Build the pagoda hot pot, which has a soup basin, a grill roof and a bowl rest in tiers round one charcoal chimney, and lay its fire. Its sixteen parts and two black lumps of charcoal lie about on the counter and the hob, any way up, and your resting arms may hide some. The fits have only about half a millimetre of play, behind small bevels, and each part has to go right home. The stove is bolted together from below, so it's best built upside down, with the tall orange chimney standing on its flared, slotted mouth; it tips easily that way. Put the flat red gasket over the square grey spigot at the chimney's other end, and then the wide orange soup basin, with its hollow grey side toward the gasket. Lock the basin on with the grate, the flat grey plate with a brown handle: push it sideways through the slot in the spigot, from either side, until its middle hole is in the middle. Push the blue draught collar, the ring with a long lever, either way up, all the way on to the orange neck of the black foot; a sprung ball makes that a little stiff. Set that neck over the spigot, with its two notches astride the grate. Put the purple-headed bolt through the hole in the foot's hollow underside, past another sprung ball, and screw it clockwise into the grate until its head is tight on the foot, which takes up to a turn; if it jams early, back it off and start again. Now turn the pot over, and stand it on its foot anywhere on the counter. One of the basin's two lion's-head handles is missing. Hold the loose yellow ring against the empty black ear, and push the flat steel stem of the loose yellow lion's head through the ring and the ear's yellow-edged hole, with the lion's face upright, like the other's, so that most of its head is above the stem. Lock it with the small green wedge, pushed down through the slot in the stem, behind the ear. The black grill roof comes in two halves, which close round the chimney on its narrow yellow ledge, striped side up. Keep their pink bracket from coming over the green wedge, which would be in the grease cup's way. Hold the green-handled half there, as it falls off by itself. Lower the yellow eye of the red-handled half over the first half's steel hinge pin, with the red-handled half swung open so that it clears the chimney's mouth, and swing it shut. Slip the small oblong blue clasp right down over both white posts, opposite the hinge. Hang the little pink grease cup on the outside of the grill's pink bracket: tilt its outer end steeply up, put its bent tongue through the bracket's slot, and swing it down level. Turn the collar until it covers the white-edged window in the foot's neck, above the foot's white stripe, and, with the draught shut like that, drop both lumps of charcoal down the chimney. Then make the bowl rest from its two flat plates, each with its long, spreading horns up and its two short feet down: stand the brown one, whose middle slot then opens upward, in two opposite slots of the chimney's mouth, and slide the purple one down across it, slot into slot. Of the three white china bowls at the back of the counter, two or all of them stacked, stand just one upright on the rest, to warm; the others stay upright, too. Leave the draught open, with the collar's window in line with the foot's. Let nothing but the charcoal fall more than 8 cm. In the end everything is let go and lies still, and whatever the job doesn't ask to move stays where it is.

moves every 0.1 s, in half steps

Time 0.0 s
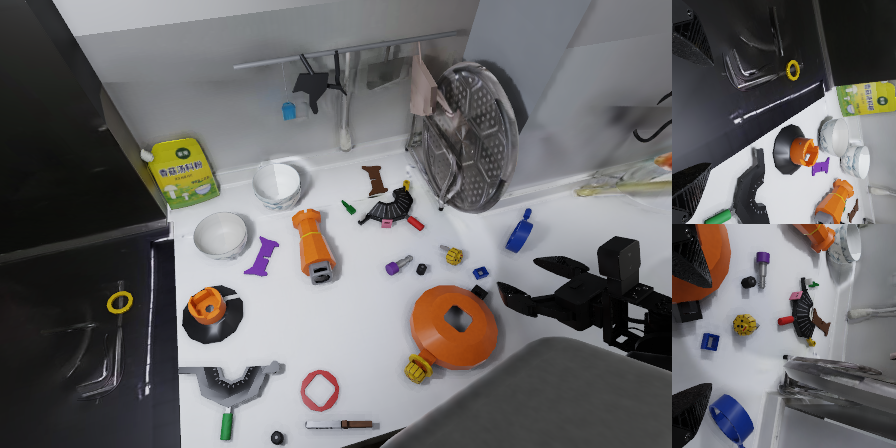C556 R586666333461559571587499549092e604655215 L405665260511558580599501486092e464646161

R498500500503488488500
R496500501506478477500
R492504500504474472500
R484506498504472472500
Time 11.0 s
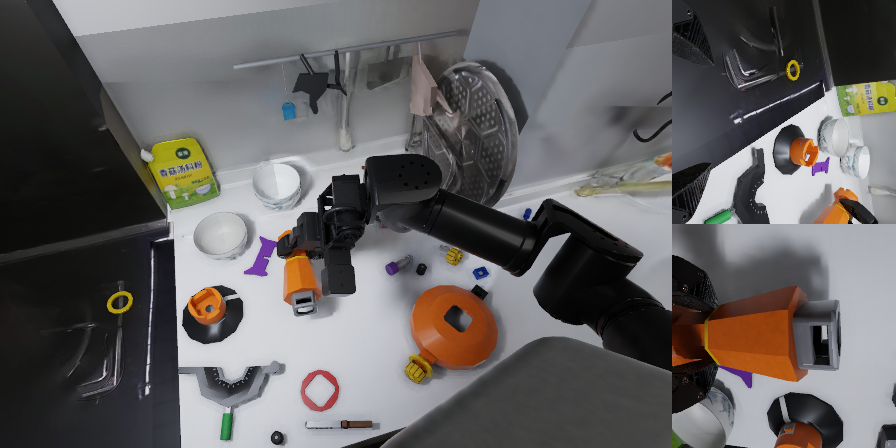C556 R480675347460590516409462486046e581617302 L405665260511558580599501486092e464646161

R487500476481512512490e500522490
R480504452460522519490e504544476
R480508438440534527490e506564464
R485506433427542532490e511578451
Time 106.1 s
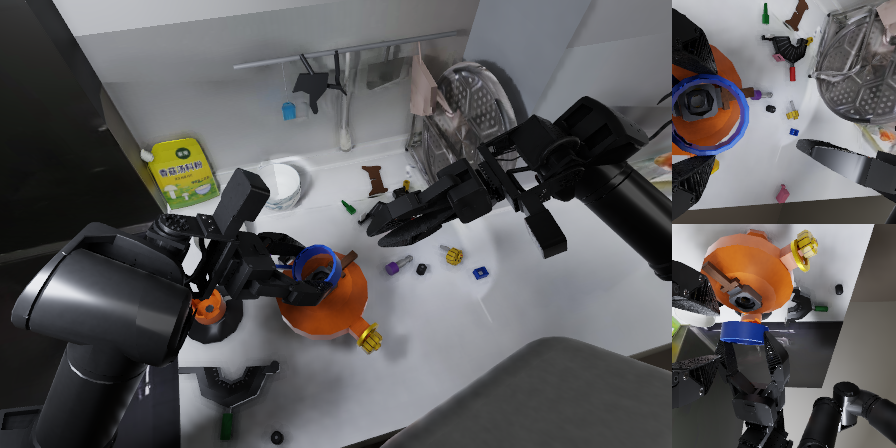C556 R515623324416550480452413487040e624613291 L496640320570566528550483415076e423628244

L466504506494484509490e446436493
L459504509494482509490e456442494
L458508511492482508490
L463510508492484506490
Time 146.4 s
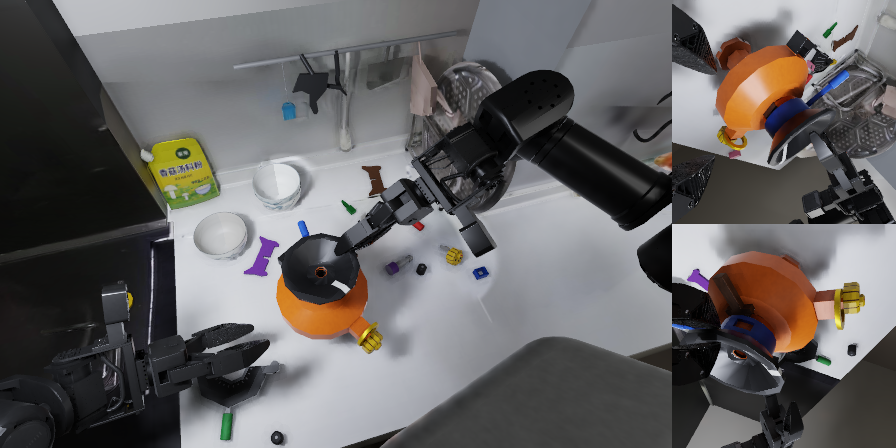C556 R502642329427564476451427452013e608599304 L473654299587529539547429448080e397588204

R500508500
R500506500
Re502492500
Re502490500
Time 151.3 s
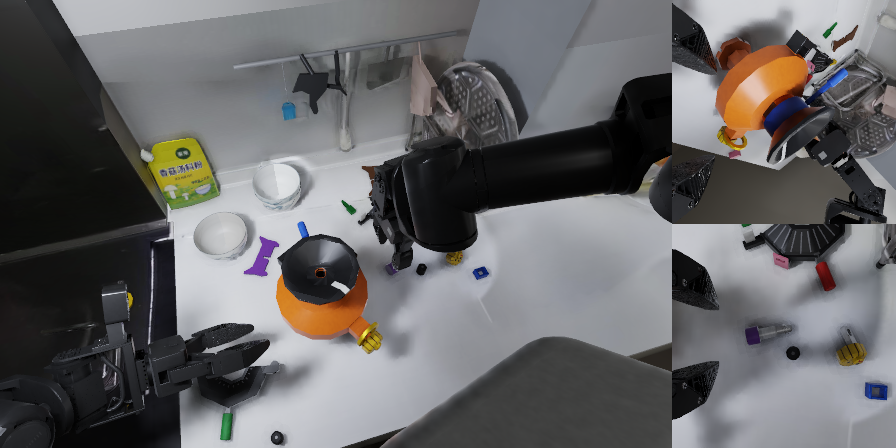C556 R529670344504600506538505408053e591570307 L473654299587529539547429448080e397588204

R509528506506480485500
R503514503502490492500
R503510503499492494500
R503512505501490494500
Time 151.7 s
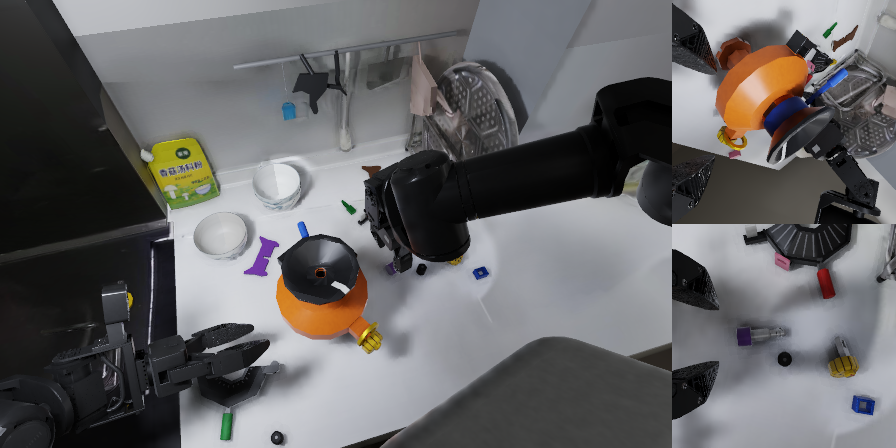C556 R529674345509599508547503412053e587570308 L473654299587529539547429448080e397588204

R505514503502490492500
R503512503501492494500
R501510502501492494500
R503510503501492494500
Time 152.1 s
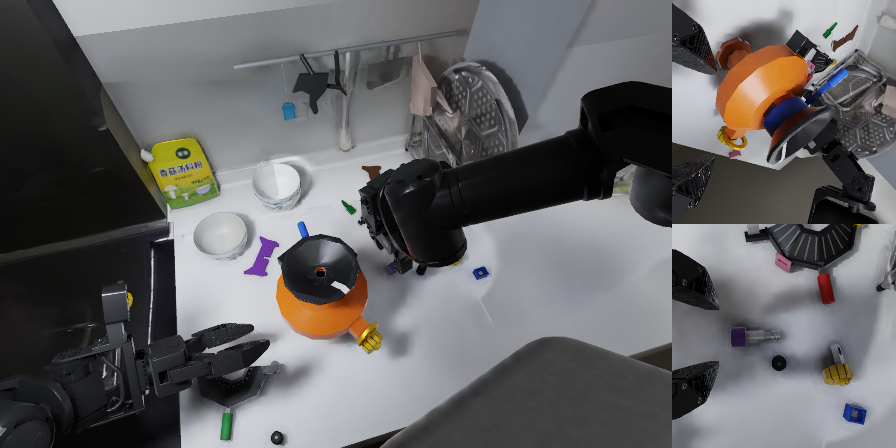C556 R530676345513599510552502415053e585570308 L473654299587529539547429448080e397588204

R504512501499492494500
R503506503499496496500
R501502502
hold
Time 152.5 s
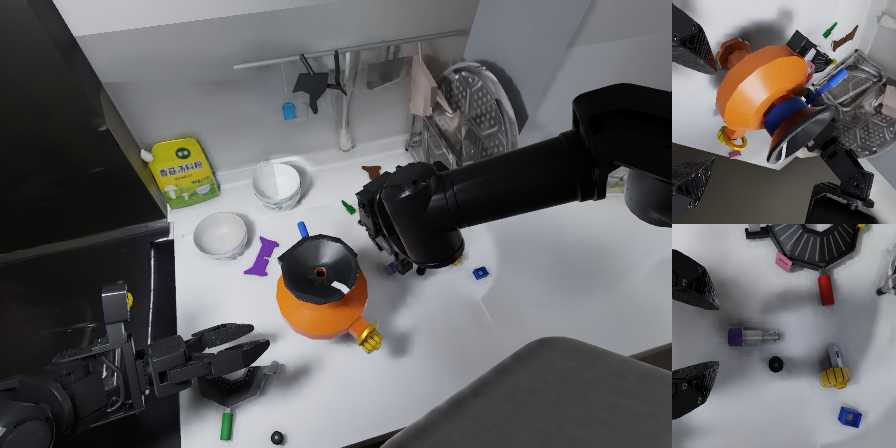C556 R530677345515598510554501416053e583570308 L473654299587529539547429448080e397588204

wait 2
R504522501
R505540503
R506534499
R504526501
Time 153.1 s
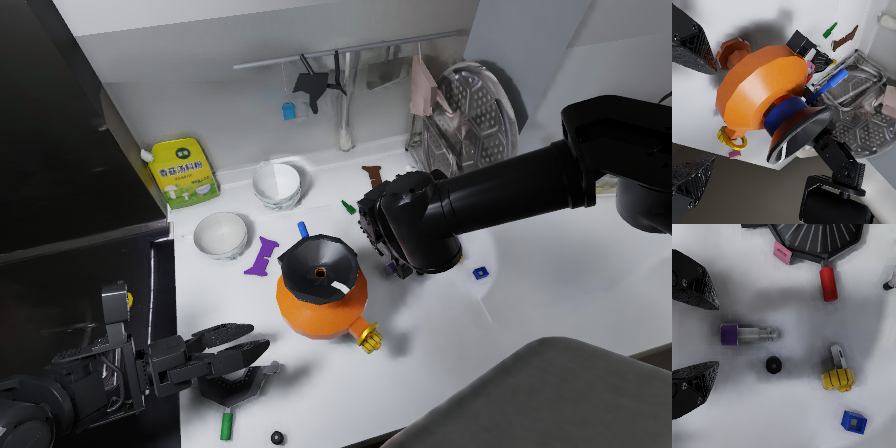C556 R531683346515598510554500416053e583574309 L473654299587529539547429448080e397588204

R503524505
R505526503
R503522503
R501516502
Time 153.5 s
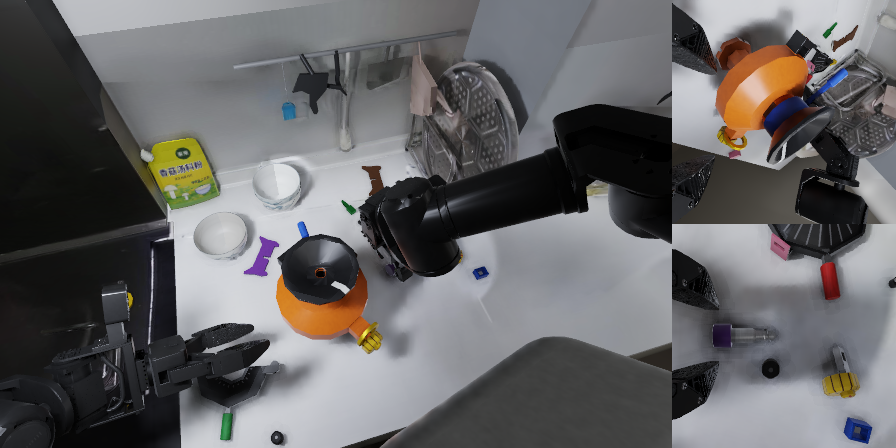C556 R532688346515598510554500416053e582576309 L473654299587529539547429448080e397588204

R501514502
R501512502
R501512502
R500512502
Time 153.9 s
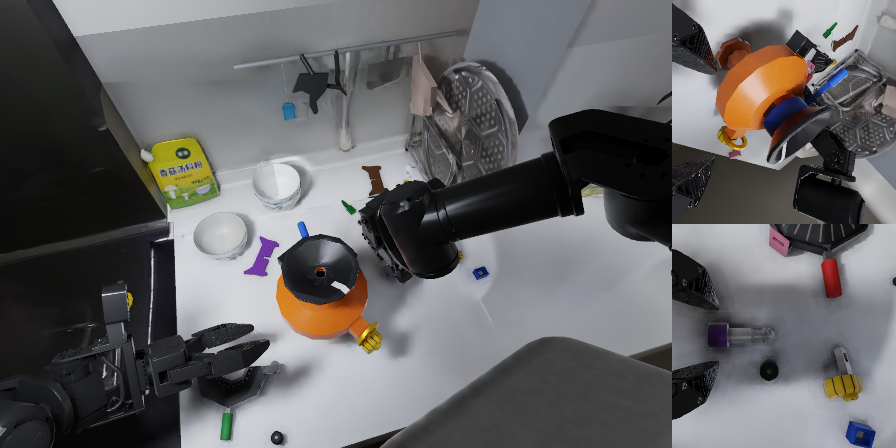C556 R533690346515598510554500416053e582578309 L473654299587529539547429448080e397588204

R500510502
R500504500502500500460
R500502500502500500460
R500500500500500500460
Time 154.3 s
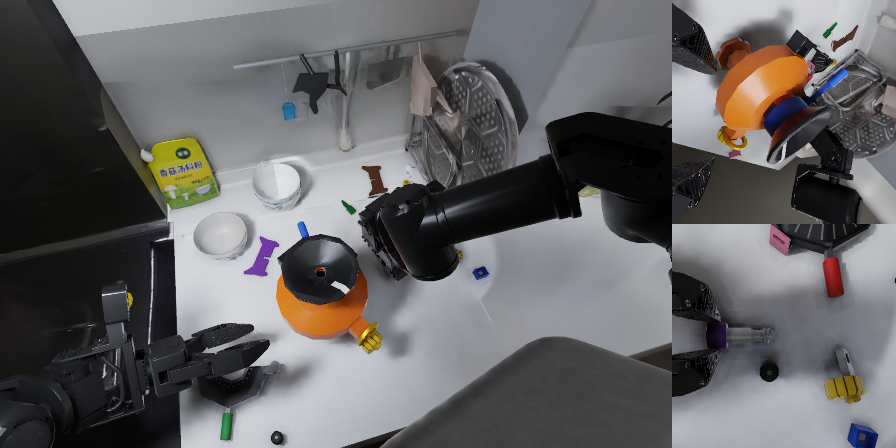C556 R533691346515598511555501416026e582579309 L473654299587529539547429448080e397588204

R500500502500502500475
R501500502500502500475
R500500500500500500475
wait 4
R500474500
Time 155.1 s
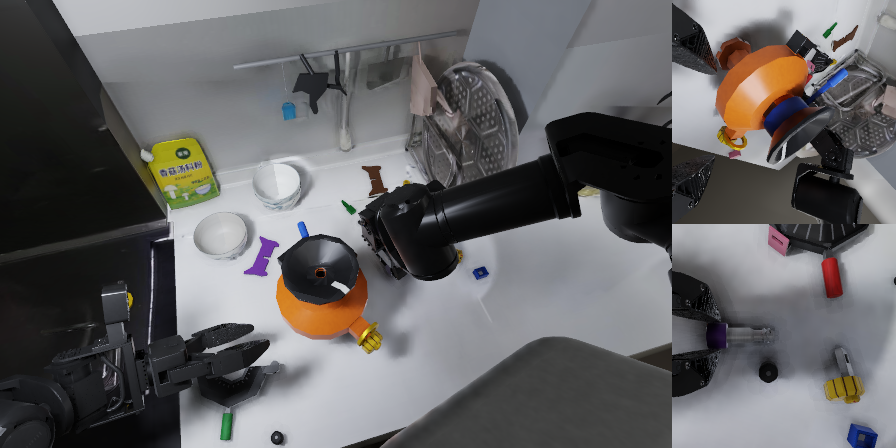C556 R533691346515598510554500416027e582578309 L473654299587529539547429448080e397588204

R500450500
R499434506
R499432504
R499458504
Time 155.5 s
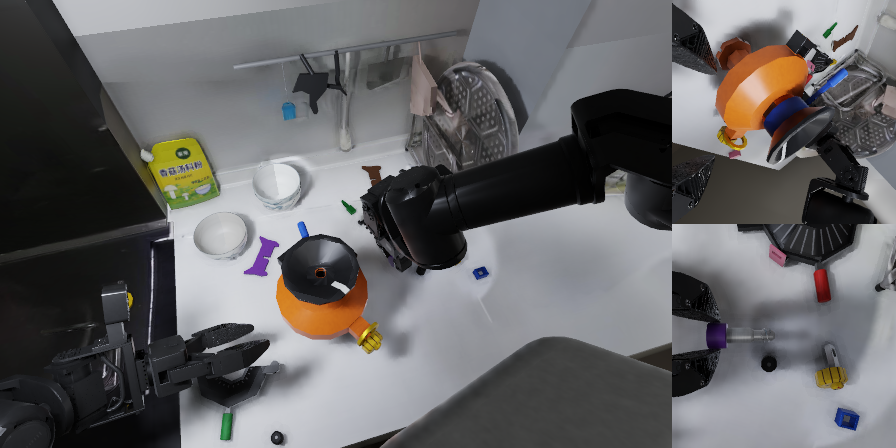C556 R533680346515598510554500416027e584571308 L473654299587529539547429448080e397588204

R499484504
hold
hold
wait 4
R498488500499502506490 L500502498505498503487
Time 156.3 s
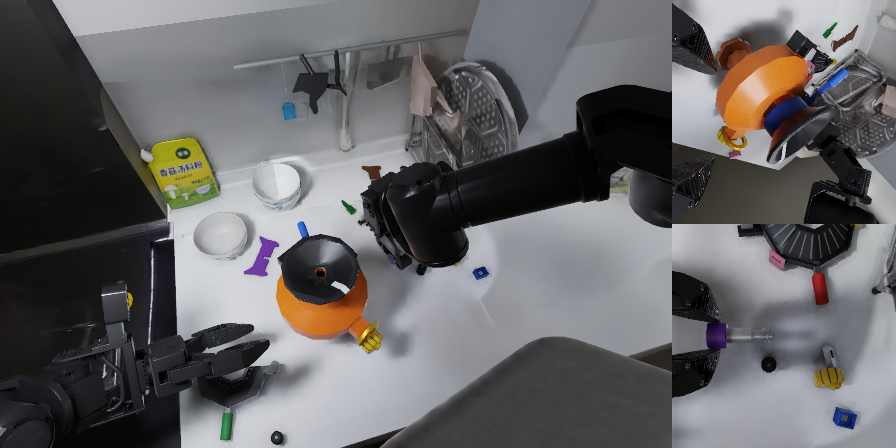C556 R533678346515598510554501416027e585570308 L473654299587529540548430447079e397589203

R494476499497504514490 L500504498511494507487
R490470500496504516490 L503504497513492505489
R490470498496504516490 L503506495511492505495
R490476498499502514490 L503508495507492504500
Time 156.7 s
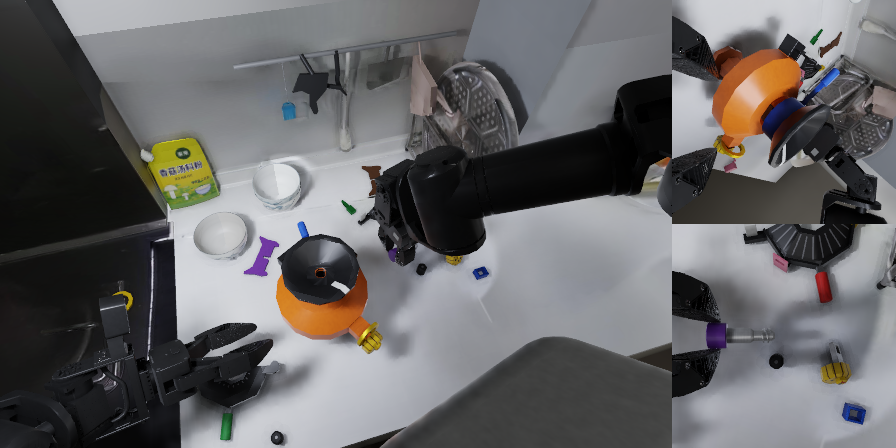C556 R532673346505600507551504414027e592569307 L473655299583530547554437444067e397591198

R492474500499502512490 L505506495507494504500
R489472495498502510490 L506508493507496504500
R488470497498502508490 L506510493506494501500
R489470495498500508490 L504512493505494503500
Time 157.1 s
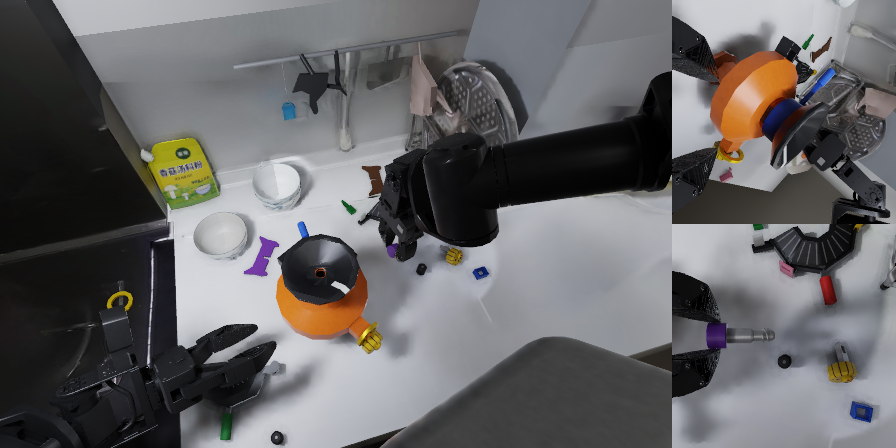C556 R530668345499600506549506413027e597567306 L474656299580529552558442442067e398592195

R491470496498500510490 L504512493505496503500
R491470496498502510490 L505510495505494503500
R491470496498502508490 L506512493505494503500
R491472496498500508490 L506510491504496501500
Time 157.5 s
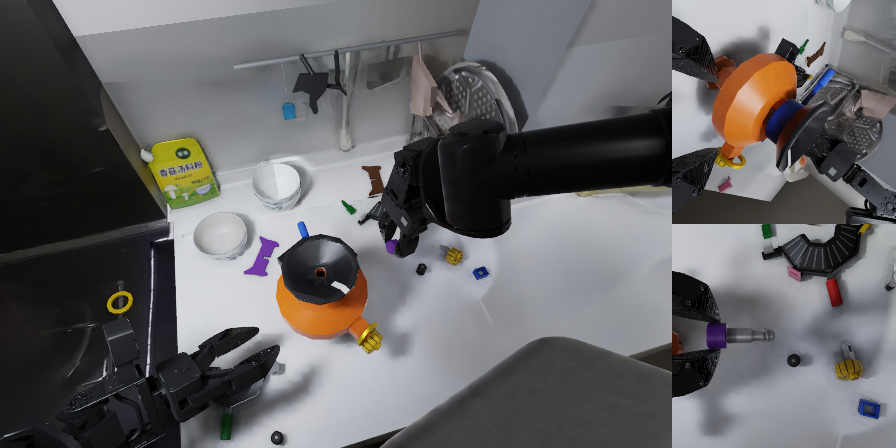C556 R529662344493600504548507412027e600565305 L474658298578529556561447442067e398593193

R490472498498500508490 L506512493503496503500
R489472495498502508490 L506514493505494503500
R487470495498502508490 L508514494505494503500
R489470495498500508490 L506516491505494503500
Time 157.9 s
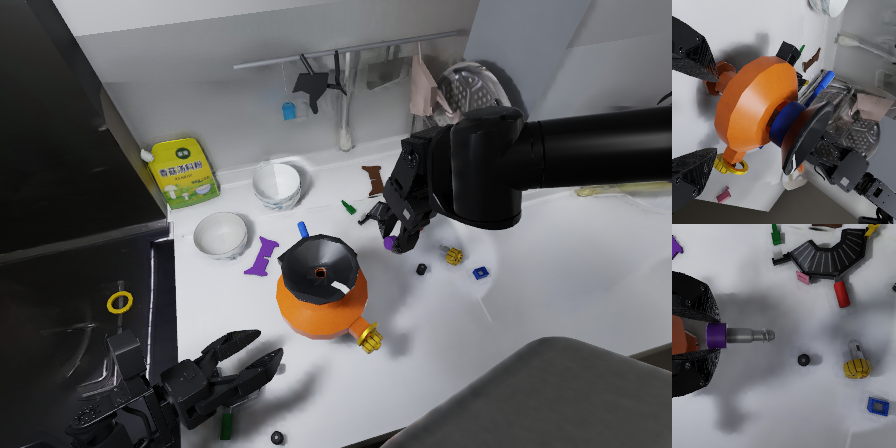C556 R527657343488599503546508412027e603564304 L475660298574528561565451442067e399593192

R491470496498500508490 L508514492505496503500
R489470495498502508490 L508516492503496503500
R489470495498502508490 L508516492505496505500
R491472496498500508490 L508514492505496505500
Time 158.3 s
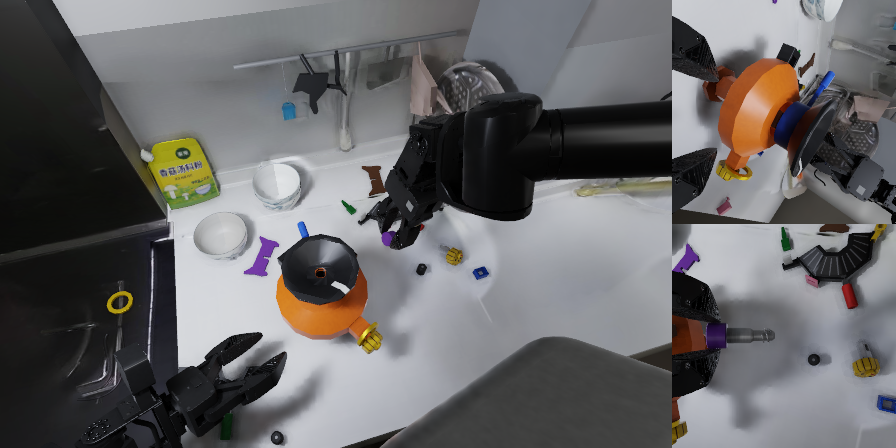C556 R526651342483599501545509411027e606563302 L476662297571528564569457442067e399594192

R491474496498500508490 L508514492503496503500
R489472495498500508490 L508516492503494503500
R487470493498500508490 L510518492505494503500
R487470493498502508490 L512518491505496503500
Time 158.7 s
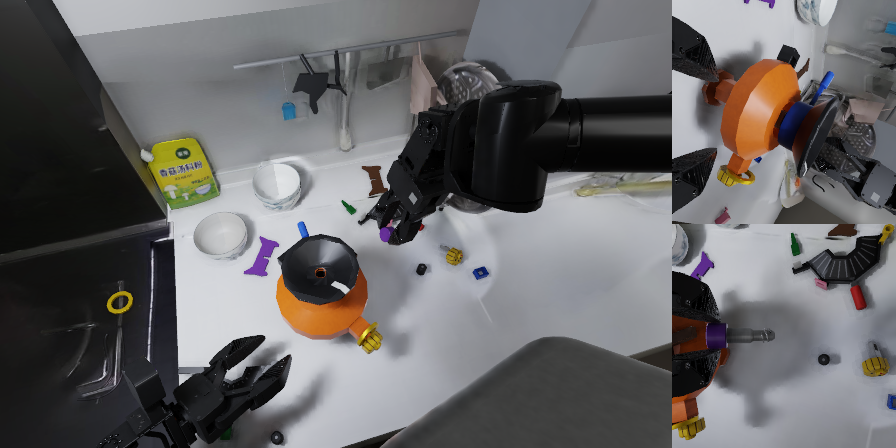C556 R524646341478597500544510411027e608562301 L477664297568526569573462443067e398594195

R487470493498502508490 L509520490503496505500
R489470495498500508490 L506520491503496505500
R489470495498500508490 L508516494503496505500
R489474495498500508490 L508518492503496505500
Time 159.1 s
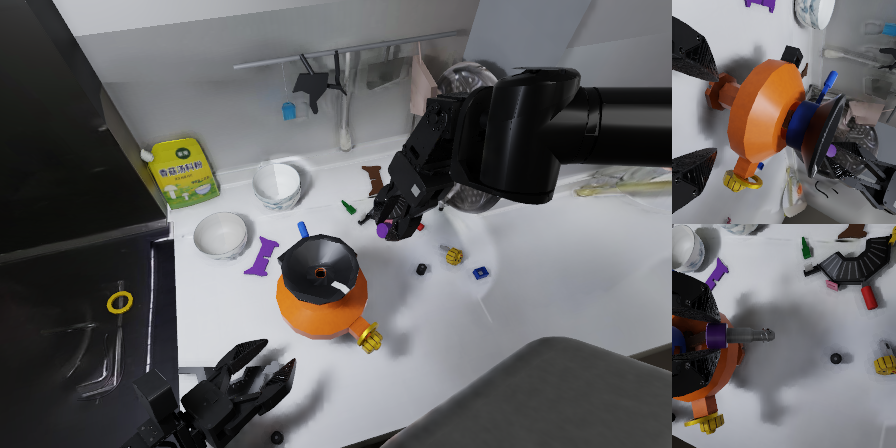C556 R522640339473596498542510410027e610561300 L479667296564526572576467444067e398594199

R489474495498502508490 L508516494503494505500
R487472493498502510490 L508518494503494505500
R485470494498500510490 L510516494505496505500
R485472494498500508490 L508518492505496505500
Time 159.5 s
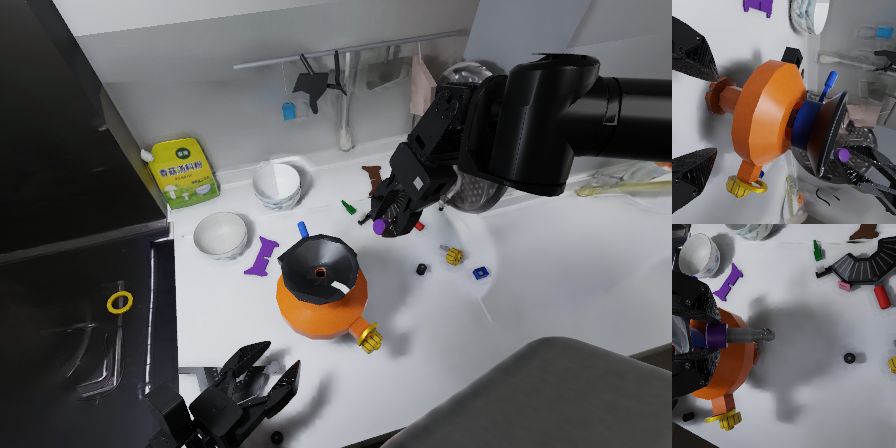C556 R519635338467594496541511409027e612561299 L480669296560525576580472446067e398595204

R487472495498500508490 L508518492503496505500
R487470495498502510490 L508520494503496505500
R487470495496502509490 L507516496505496505500
R488474497498502508490 L507514496503496505500
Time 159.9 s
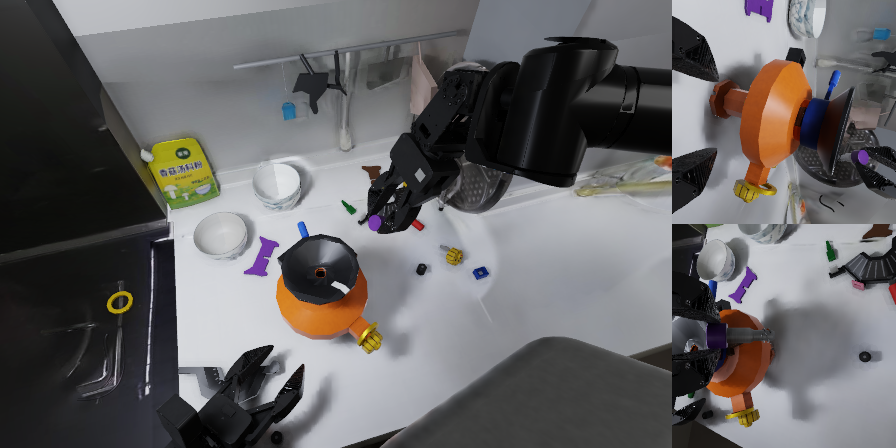C556 R517630336462592494539510409027e613560299 L481672295556525579582477448067e398598210

R487474495498502510490 L509514498503496505500
R485474494498500510490 L508512502505494505500
R485474494498500510490e505492495 L508512502505494505500
R483474492497502512490 L508512500505496505500
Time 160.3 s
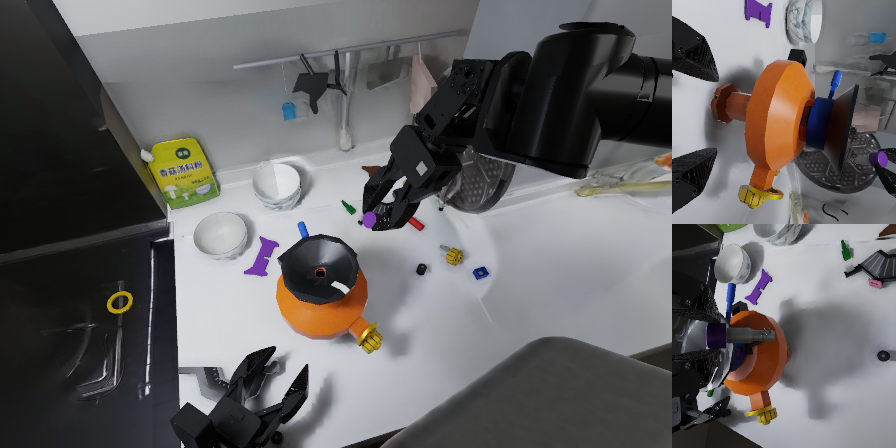C556 R514625334456589492538511408027e614560298 L482674296552524582585482451067e399600215

R487472495498502510490 L508512500505496505500
R485472492498500510490 L508512502505494505500
R483472492497500512490 L508512502507494506500
R488480497498502508490 L508508500503498505500
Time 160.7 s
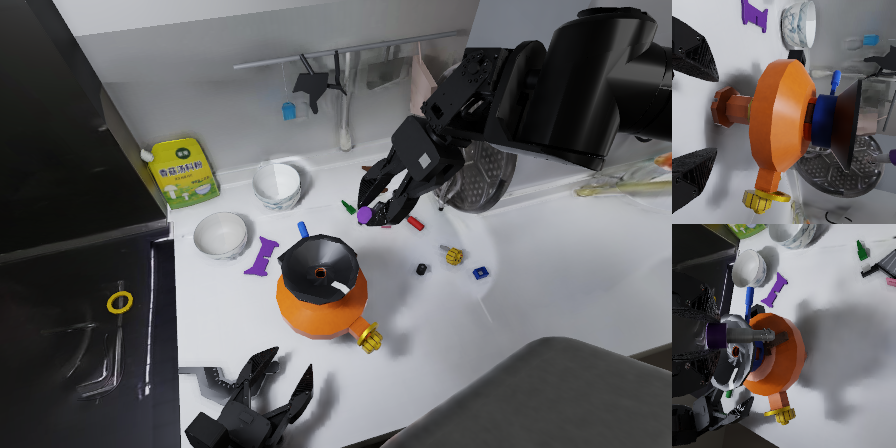C556 R512620333450586491536511407027e616559297 L483676296548523585588488454067e401604219

R487484495496502507490 L507508504503496505500
R483482492495502511490 L506506510506492508500
R481478492495502513490 L512508511506494508500
R481478492495502513490 L511508513506494508500
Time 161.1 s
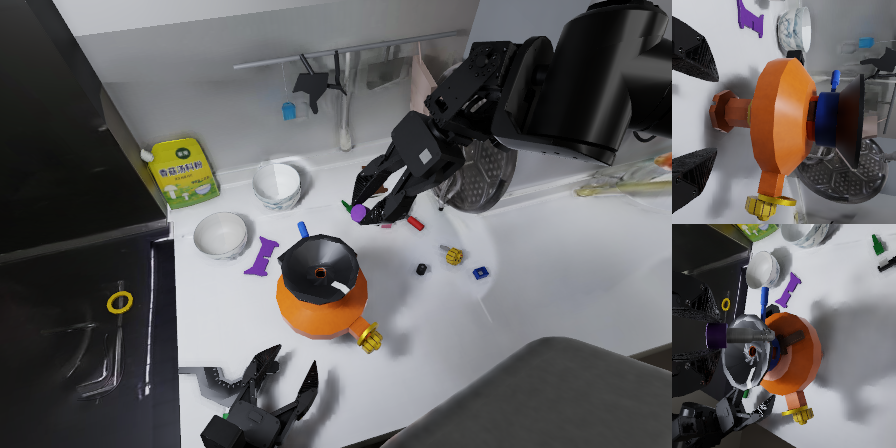C556 R509616331443582488534510407027e617560297 L484677299542522588591495458067e402607223

R480478489495502513490 L509508512506494510500
R485484492497500512490 L510508509504496507500
R482486490495500513490 L505504503
R477488486492502515490
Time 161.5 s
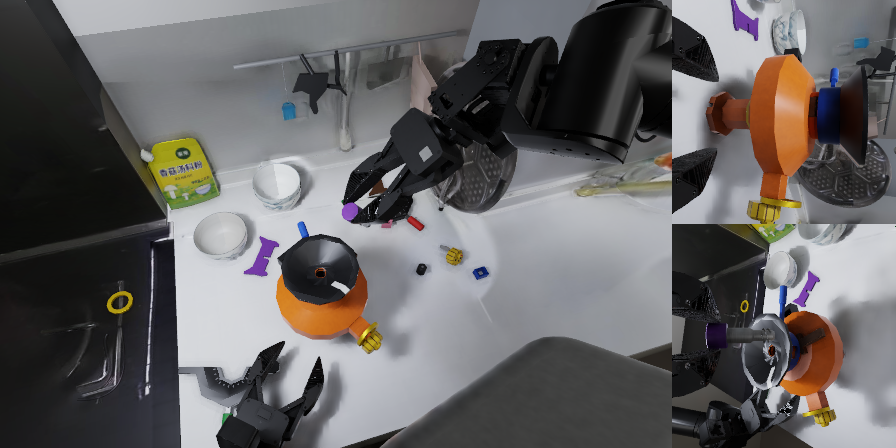C556 R505612329436575486532510406027e619562296 L486678300539521590592499460067e404609225

R475488486492502517490
R477488486493502519490
R477496486492502519490
R477506484489502520490
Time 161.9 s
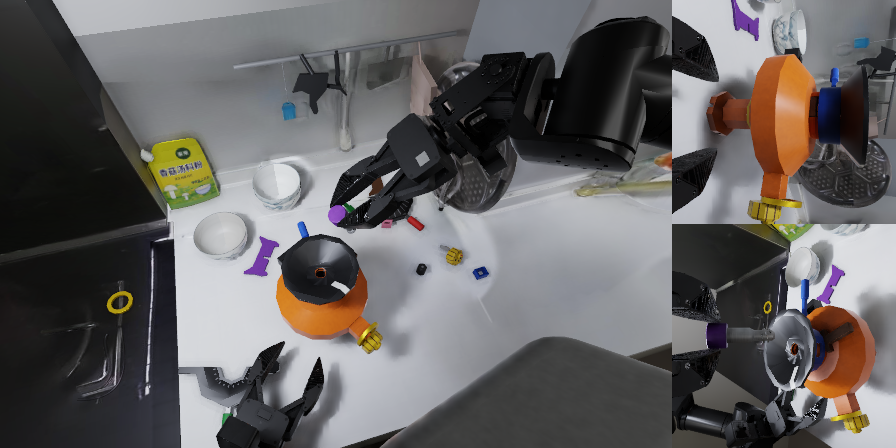C556 R500610326426565483529508405027e622567296 L486678300539521590592499460067e404609225

R477510484489502520490
R484510488492502515490
R488514491493502513490
R487518493493502513490
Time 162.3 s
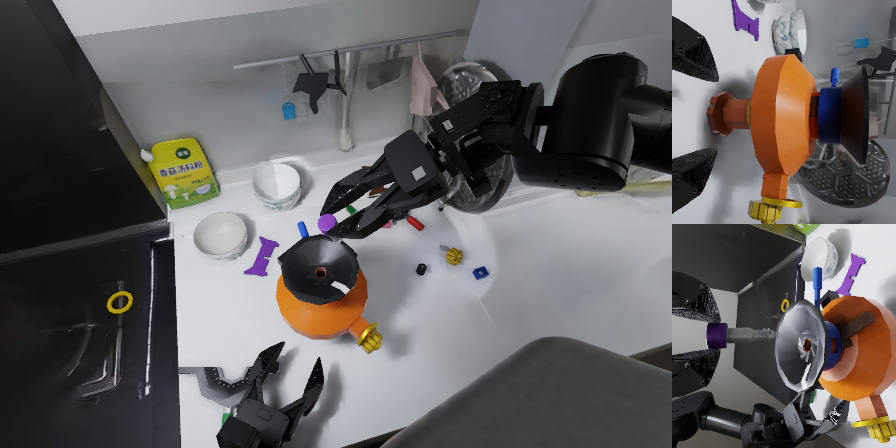C556 R497612324419556481527506404027e624572296 L486679300539521590592499460067e404609225

R489524493491502512490
R490524491491500510490
R491522494493500511490
R493516496496502509490
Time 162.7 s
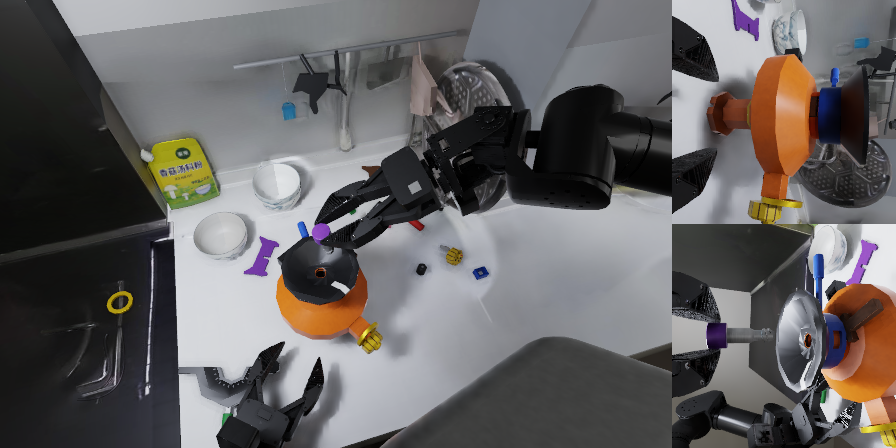C556 R494616322415548479526504404027e625577296 L486679300539521590592500460067e404609225

R497518497495502505490
R497516497497500505490
R498516500497500505490
R500516502497502505490
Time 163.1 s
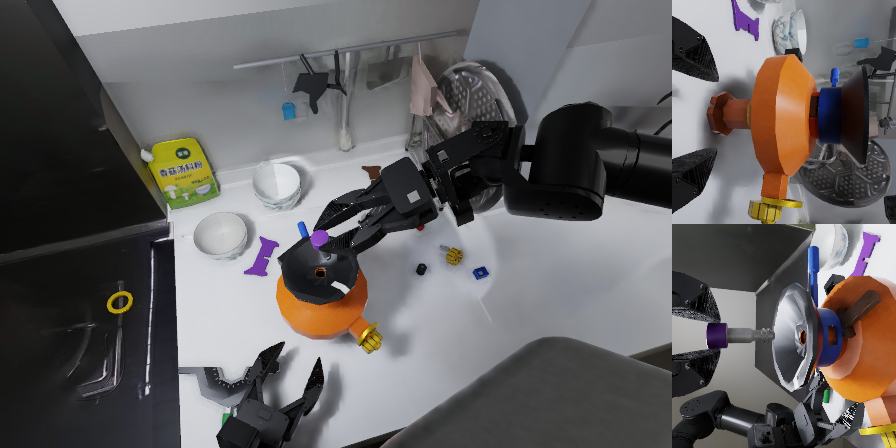C556 R494619322413544478526502403027e626580296 L486679300539521590592500460067e404609225

R500514502497502505490
R500514502
R498512500497500503490
R498508501
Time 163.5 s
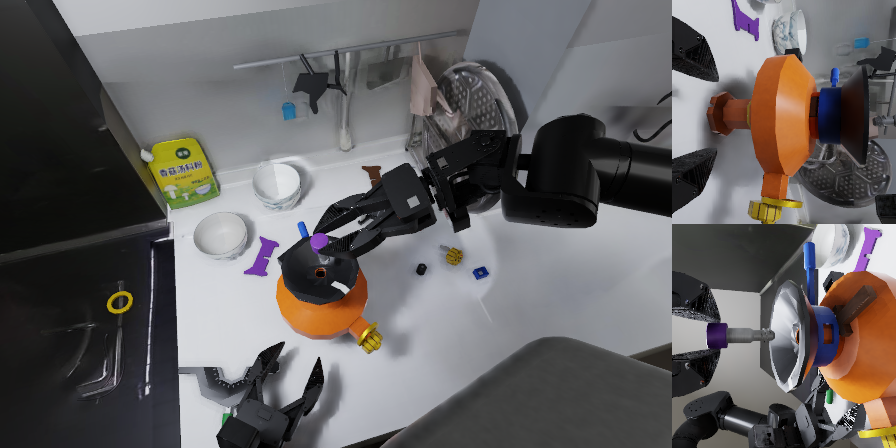C556 R494621321412541477526501403027e626582296 L486679300539521590592500460067e404609225

R500512502497500503490
R498510501
R500512500497502503490
R498508500
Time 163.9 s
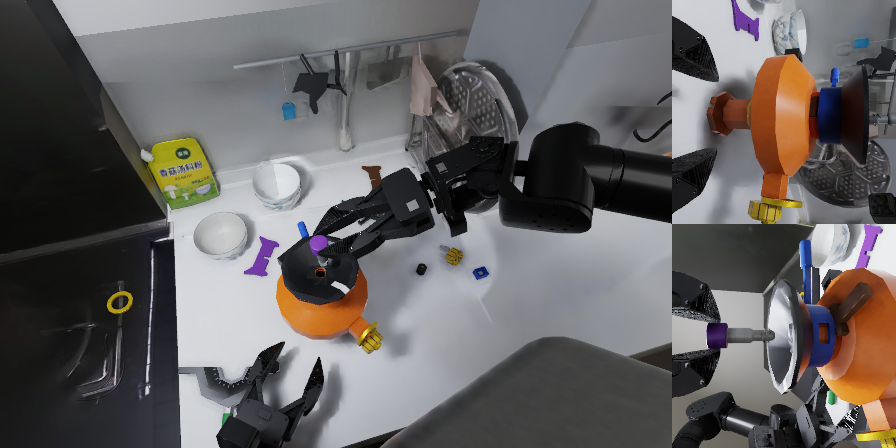C556 R494622322411539477525500403027e627584296 L486679300539521590592500460067e404609225

R498510500497500503490
R498508500
R498512500497500503490
R499510498
